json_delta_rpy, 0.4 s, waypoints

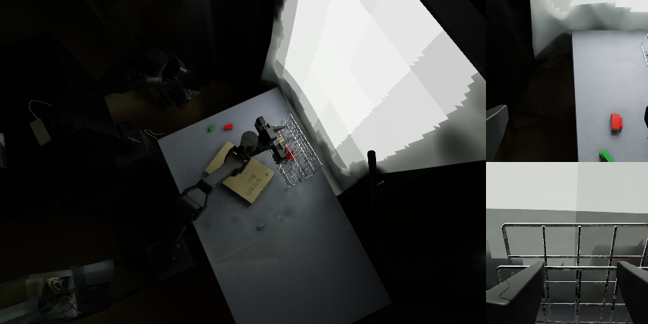R 607 -22 142, 99 5 -14, 5 -100 0, 46. L 352 249 280, 76 0 -64, -1 -100 0, 86. Camera 293 -323 1193, 11 24 -96, 91 -42 -1

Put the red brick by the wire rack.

{"right": {"position": {"x": -20.8, "y": -1.4, "z": 14.8}, "rotation": {"roll": 0.2, "pitch": 0.1, "yaw": 0.0}, "grip": 0.63}, "left": {"position": {"x": 0.2, "y": 0.4, "z": 0.8}, "rotation": {"roll": 0.0, "pitch": -0.1, "yaw": 0.1}}}
